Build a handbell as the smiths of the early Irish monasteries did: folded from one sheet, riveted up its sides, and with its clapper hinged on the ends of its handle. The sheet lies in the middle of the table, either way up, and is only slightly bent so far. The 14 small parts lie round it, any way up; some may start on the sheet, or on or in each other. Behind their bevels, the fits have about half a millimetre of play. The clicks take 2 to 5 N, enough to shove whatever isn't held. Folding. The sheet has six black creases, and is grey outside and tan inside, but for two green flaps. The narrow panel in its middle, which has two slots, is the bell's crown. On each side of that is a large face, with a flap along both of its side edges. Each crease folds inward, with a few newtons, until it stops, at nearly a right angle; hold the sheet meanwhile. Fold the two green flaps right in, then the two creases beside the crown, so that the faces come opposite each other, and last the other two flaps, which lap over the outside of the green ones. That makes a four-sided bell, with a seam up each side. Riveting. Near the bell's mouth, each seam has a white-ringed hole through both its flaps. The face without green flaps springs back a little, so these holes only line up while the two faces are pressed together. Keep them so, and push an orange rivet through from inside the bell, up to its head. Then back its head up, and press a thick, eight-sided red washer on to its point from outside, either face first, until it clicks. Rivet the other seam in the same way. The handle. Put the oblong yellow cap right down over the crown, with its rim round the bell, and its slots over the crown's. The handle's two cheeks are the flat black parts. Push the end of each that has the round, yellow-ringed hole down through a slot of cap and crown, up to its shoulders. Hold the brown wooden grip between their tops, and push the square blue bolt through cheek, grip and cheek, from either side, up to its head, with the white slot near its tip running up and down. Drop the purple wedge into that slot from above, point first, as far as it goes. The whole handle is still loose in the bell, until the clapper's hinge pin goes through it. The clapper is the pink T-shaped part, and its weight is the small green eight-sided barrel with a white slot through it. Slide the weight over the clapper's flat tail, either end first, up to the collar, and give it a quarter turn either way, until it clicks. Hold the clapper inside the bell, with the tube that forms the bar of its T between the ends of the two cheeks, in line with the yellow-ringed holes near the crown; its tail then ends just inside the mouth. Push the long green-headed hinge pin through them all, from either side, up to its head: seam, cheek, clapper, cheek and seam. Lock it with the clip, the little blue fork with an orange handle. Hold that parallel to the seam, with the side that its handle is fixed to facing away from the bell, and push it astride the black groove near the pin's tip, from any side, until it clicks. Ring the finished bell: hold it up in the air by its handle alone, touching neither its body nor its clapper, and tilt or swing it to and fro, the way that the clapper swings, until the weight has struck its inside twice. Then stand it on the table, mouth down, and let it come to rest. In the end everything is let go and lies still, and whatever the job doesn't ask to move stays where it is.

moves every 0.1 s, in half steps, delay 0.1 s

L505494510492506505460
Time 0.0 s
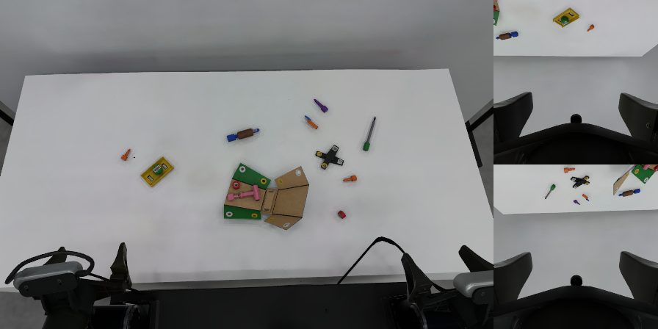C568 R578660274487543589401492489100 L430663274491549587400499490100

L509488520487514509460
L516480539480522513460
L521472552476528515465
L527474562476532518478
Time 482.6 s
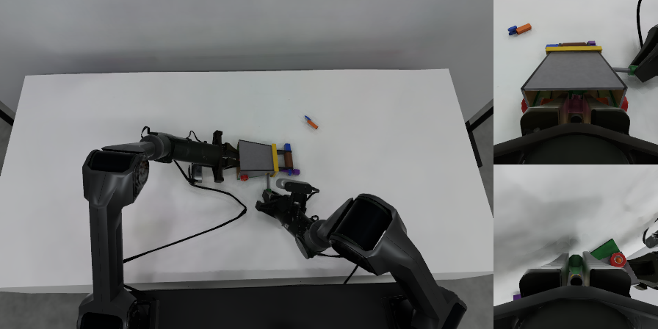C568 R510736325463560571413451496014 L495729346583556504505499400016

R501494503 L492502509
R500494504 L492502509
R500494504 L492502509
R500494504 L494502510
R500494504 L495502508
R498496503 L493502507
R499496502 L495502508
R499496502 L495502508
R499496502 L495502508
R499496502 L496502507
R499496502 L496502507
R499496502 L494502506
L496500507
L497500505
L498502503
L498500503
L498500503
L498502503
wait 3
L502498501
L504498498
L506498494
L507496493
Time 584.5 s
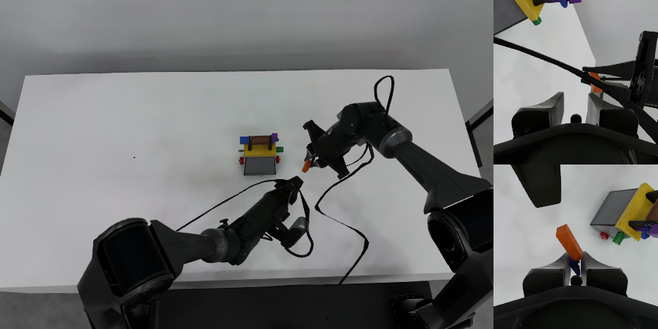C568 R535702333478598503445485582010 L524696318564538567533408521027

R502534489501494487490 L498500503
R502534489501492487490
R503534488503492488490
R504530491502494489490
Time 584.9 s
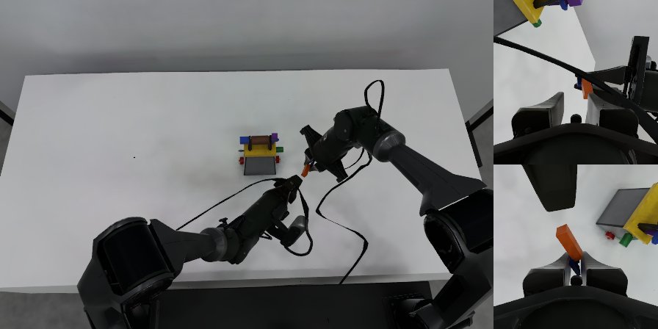C568 R536704331483598504442487580010 L524696319563538567533408521027

R503524495501496491490
R502518497502496494490
R501518498
R501518498
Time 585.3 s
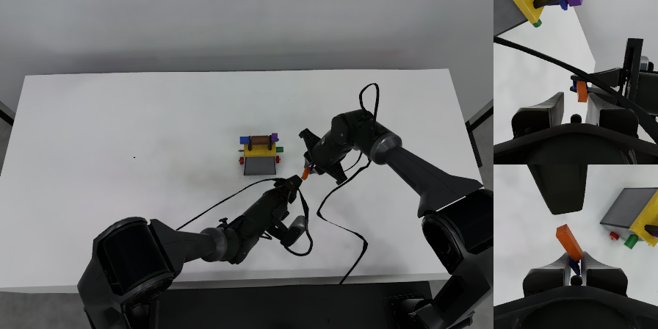C568 R536705330485599504441488580010 L524696319563538567533408521027

R501516498
R504514498
R503510499
R500506500
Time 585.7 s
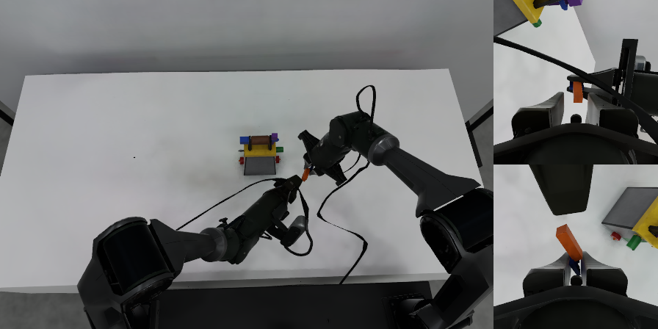C568 R536707330487599504440489579010 L524696319563538567533408521027

hold
hold
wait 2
L511508512501502503500
L525514523
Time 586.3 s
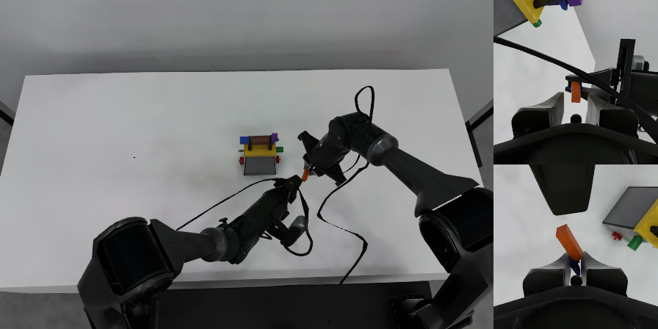C568 R536708330487599504439489579010 L524696319563538567533408521027

L528516527
L523518524
L515518514
L511516509
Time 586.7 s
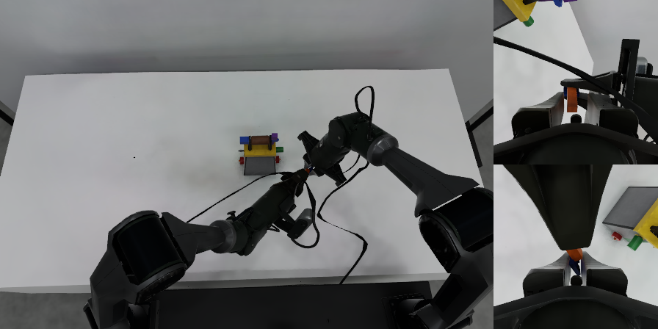C568 R536708330487599504439489579010 L529698324564537568533408520027

L505512503
L500508500
L499506497
L499506497
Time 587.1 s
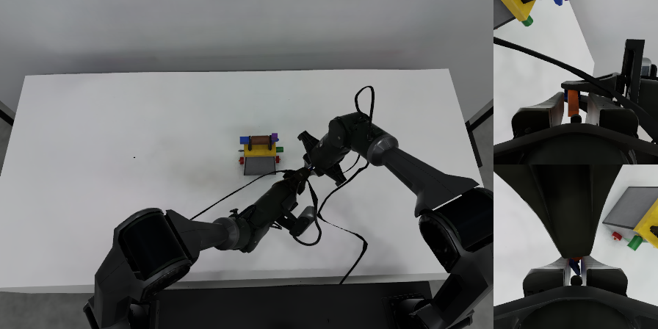C568 R536708330487599504439489579010 L529699325564537568533408520027

L499506497498502503472
L499506497498500503472
L501502498499500502488
L501500498502500501489
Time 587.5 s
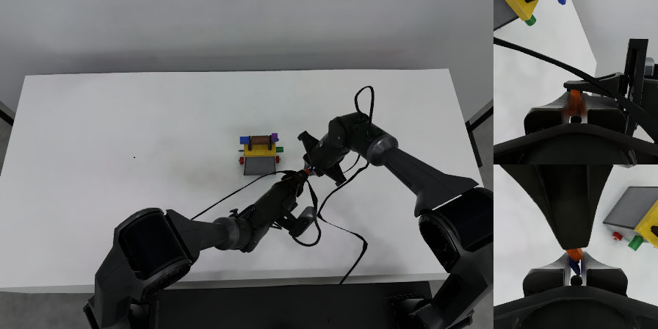C568 R536708330487599504439489579010 L529700325563539567534408521012

L501500498502502501489
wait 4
R500498500500502500514
R500498500500502500513
R500498500500500500510
hold
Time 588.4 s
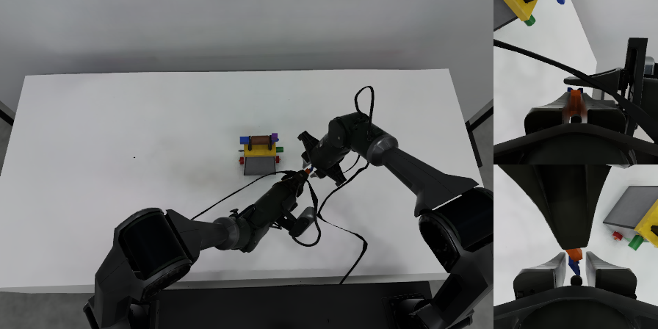C568 R536708330487599504440489579022 L529700325564539567535408520011

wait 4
R504484500
R507470500
R509458501
R512452500
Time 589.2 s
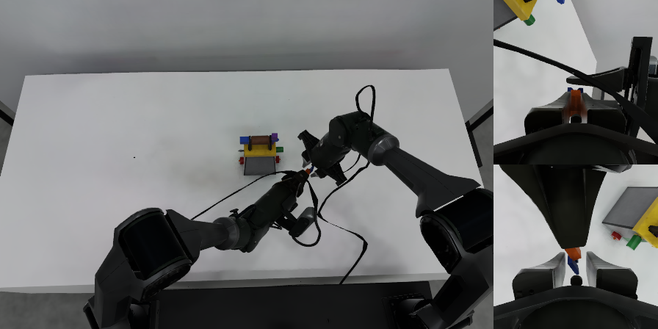C568 R536706330487599504439489579022 L529700325564539567535408520011

R510462499502492501513
R507472497503484502513
R502476497507470504507
R499474494508460505500
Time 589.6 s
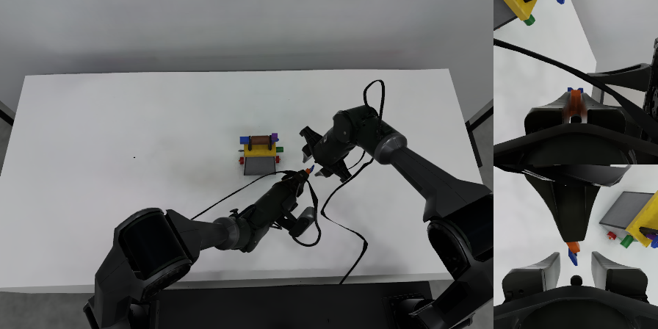C568 R536700330486599505435487575035 L529700325564538567534408520011

R500474493508454505500
R499474490508452505500
R498472489508452505500 L478490493497494498490
R497472491510452506500 L456478486493488496490
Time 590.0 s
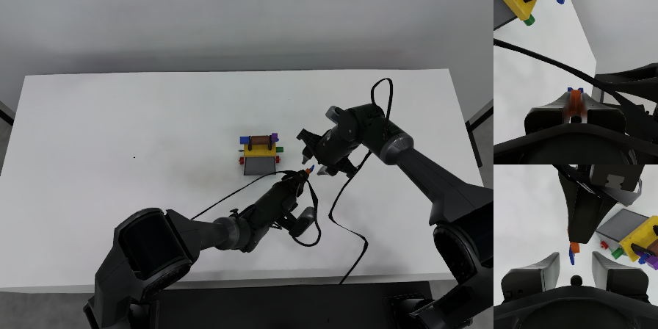C568 R536697329482598506419482555035 L529700324564539567534408520011

R497474493510456506500 L439488506490478494490
R496474495510458506500 L435500532486470489490
R498478496508468505500 L445508538488472490490
R497478498508468505500 L436516540488468490490
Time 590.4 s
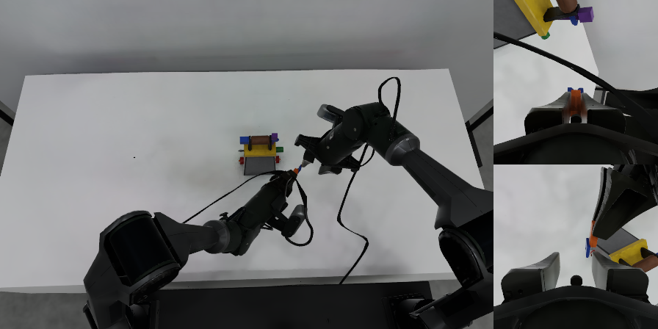C568 R534694327478597506408477533035 L521699325558541571529409528011

R497476498511466505500 L427524539486464489490
R497478501508470505500 L440522530488470490490
R494478501510470506500 L432528521487470491490
R494478501510468506500 L425532513488468490490
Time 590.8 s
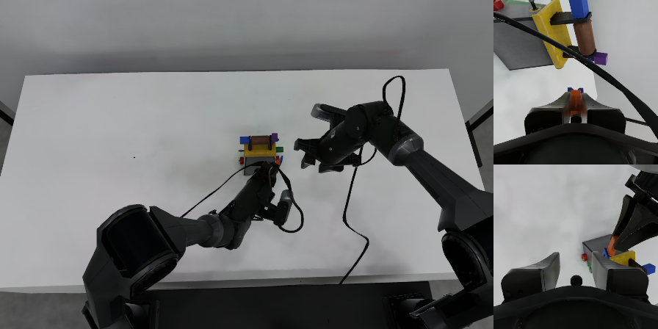C568 R533691327475597506404475515035 L511702331548542577518409538011

R494480501508470505500 L431530508489470491490
R493480503510470506500 L425530506489468491490
R494482506511468505500 L420530503491466492490
R494484506511470505500 L422528502491468492490
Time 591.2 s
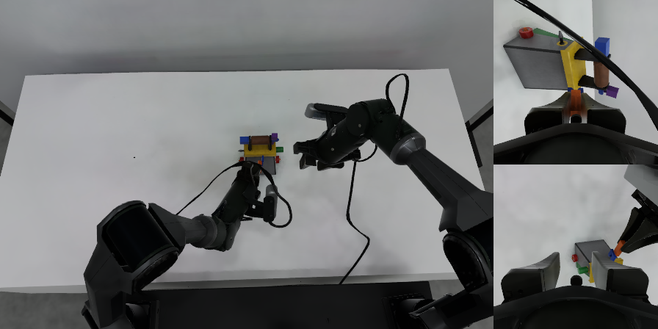C568 R532689326472596506404472497035 L500707331537545582507411545011

R490482508513466506500 L442534524494476494490
R486480510515462507500 L463540547496482495490
R483480515516456508500 L480528539498488496490
R481484519516454508500 L498510525
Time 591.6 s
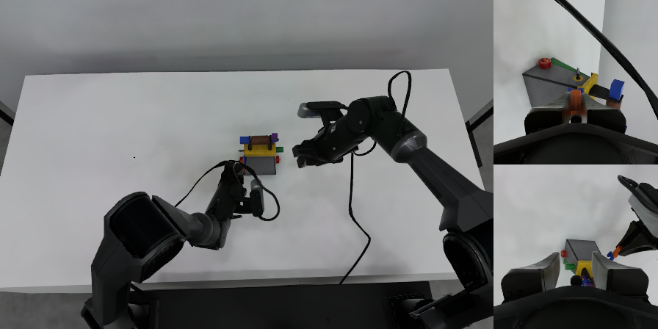C568 R529686328467594508409471472035 L490714335526548584497413550011

R480490520516454508500 L504498512
R479494522516456508500 L505496508
R477494525517456506500 L503496507
R474496529517454506500 L503496507
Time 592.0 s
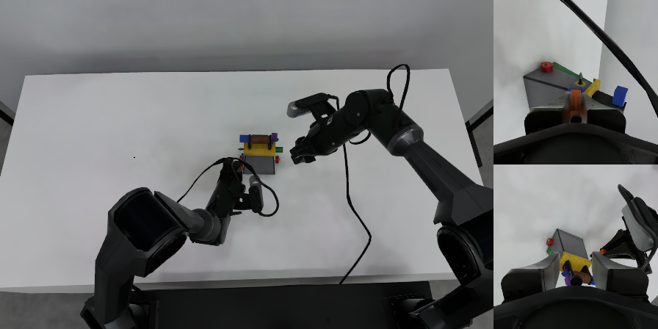C568 R526685330463592508418471450035 L490714336526547584496413550011

R471498531519454507500 L504496505
R468500532519454507500 L502498504
R467502533519456507500
R466504535519456507500
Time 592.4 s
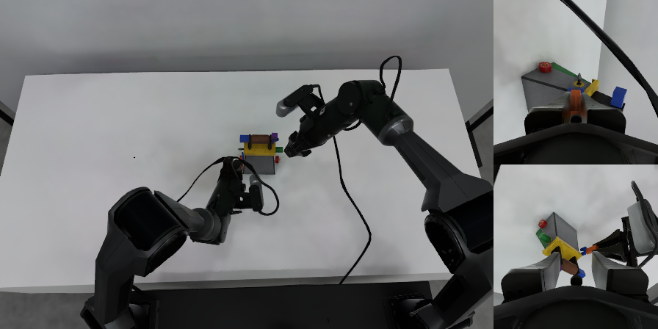C568 R521685336458590508434475429035 L490714337525547585496413549011

R466506535521454509500
R465508537522454507500
R463510536522454507500
R462512533522456507500
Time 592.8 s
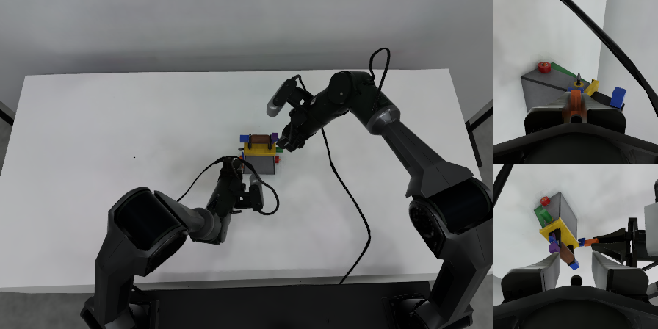C568 R516686342453588507455483412035 L490714337525547585496413549011

R462514530522456507500
R462514530522456507500
R462516526522456507500
R465518521519460507500
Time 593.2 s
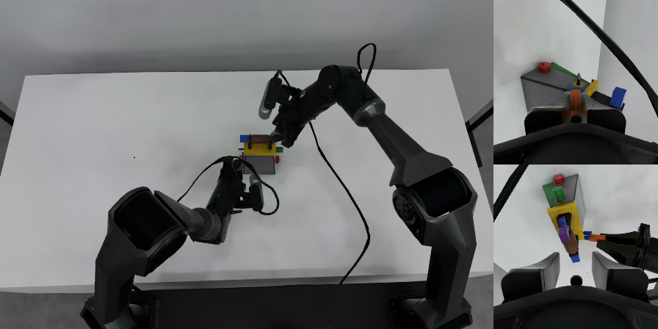C568 R511689347449586507477494403035 L490714337525547585496413549011

R471514515515468507500
R478514508508478505500
R482514503505486503500
R485514497502490504500
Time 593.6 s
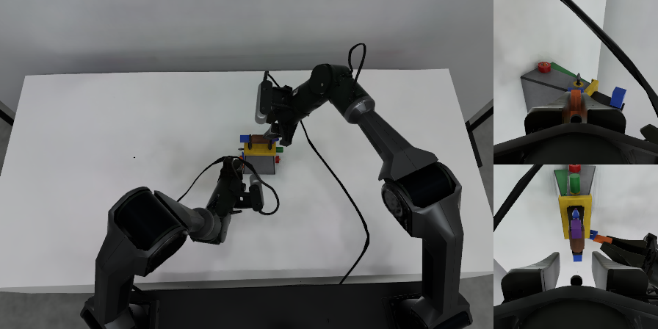C568 R507693350446584504494501400035 L490714337526547585496413549011

R485514497502490504500
R485514497501492503500
R487516499501492503500
R488512500501494503500
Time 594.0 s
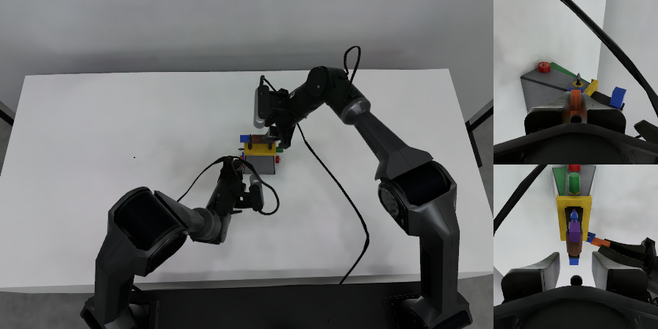C568 R506695349446584502498501400035 L490714337526547585496413549011

R489504502
R491498503
R491496503
R492496502
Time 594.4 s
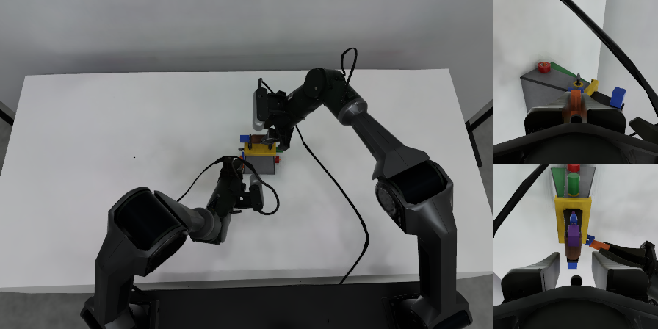C568 R505697349446584501500501400035 L490714337526547585496413549011

R493498503
R494498501
R496498502
hold
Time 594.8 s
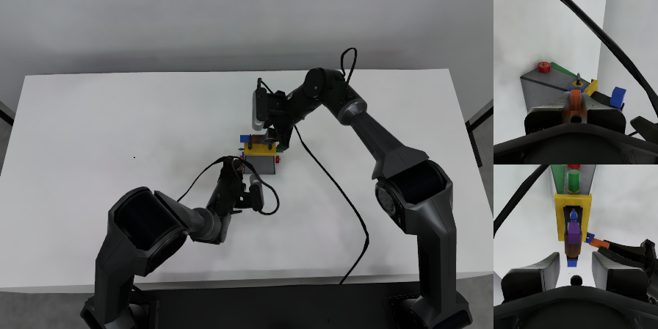C568 R505697349445584501501501400035 L490714337526547585496413549011

hold
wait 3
R496514502
R491526503500504500500
R489532502
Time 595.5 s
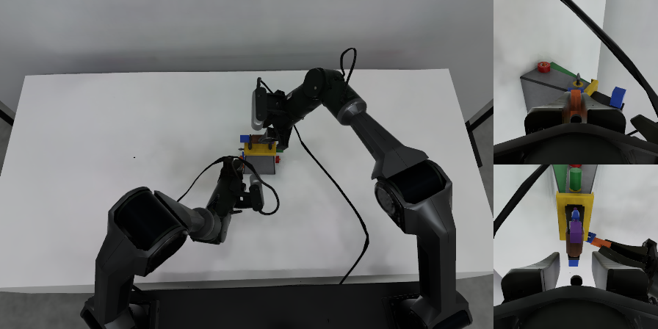C568 R504698350445583502500502400035 L490714337526547585496413549011

R490532501
R492528497
R495526497
R496524495
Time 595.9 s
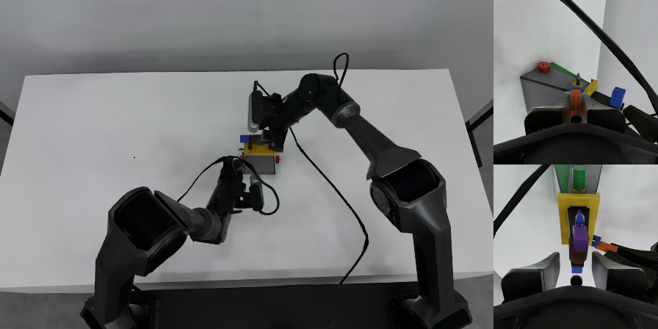C568 R502702350444583503499503400035 L490714337526546585496413549011

R499520494
R499520494
R497520493
R499516494
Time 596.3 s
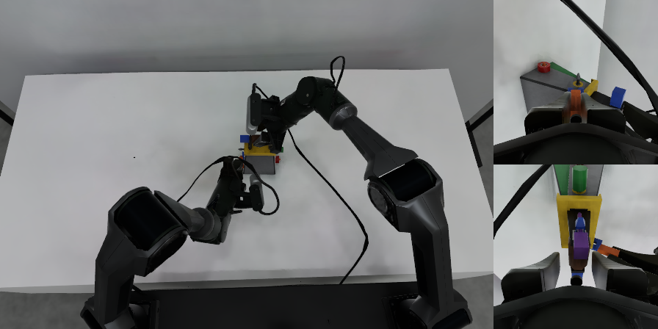C568 R501704350444583503499503400035 L490714337526546585496413549011

R500512496
R502508494
R503506495
R503506495
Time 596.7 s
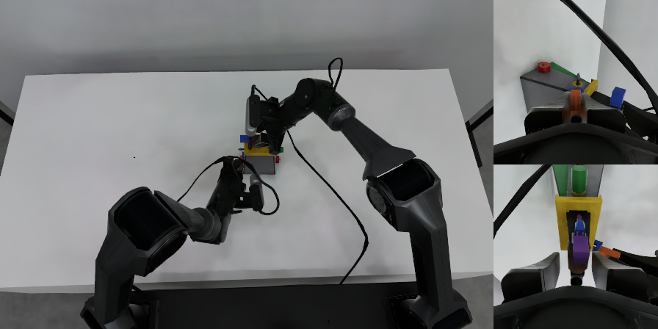C568 R501705350445583503499502400035 L490714337526546585496413549011

R503506495
R502504497
hold
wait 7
R501500498500502500464
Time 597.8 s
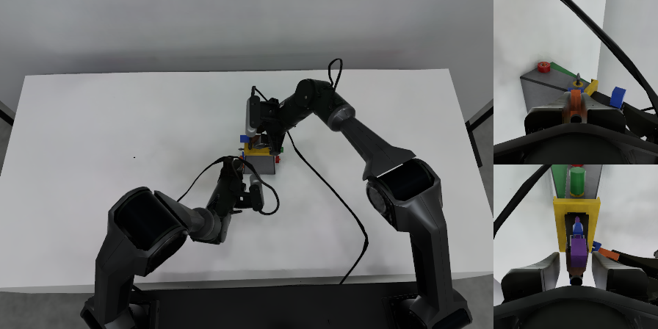C568 R501705350445583502499502400035 L490714337526546585496413549011

R501500498500502500464
R500500500501500498479
R500498500501500498479
R500498500500500500479
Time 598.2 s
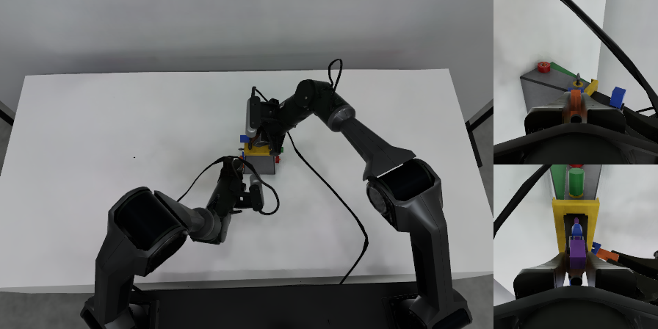C568 R501706349445583502498502400021 L490714337526546585496413549011

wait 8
L501498498501500503490
L501496498
L500496500501500506490
L502494501500500507490
L502494501
L502496501
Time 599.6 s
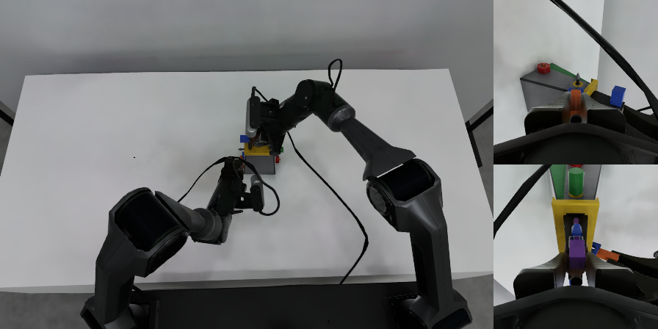C568 R501706349445583502498502400021 L490713337524547585499412548011

L500502507
L499508516
L500510519
L499512516
